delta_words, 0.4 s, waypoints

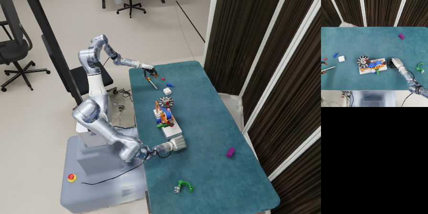R 80 1124 705, -32 53 78, 93 1 37, 0, tips -16 102 95, -37 108 127, -34 77 77, -48 82 64, -65 80 58. L -83 1038 1245, 26 77 -59, 96 -14 24, 55, tips -4 90 126, 11 133 148, 13 82 71, 32 78 72, 49 80 66. Camera 1142, -1 75 67, 100 1 0

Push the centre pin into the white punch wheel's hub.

R right 0 tipaway 0 close 1t500500500i500500500m500500500 L left 42 down 55 away 100 tipnear 12 ccw 21 tipleft 3 close 6t500501499i500500500
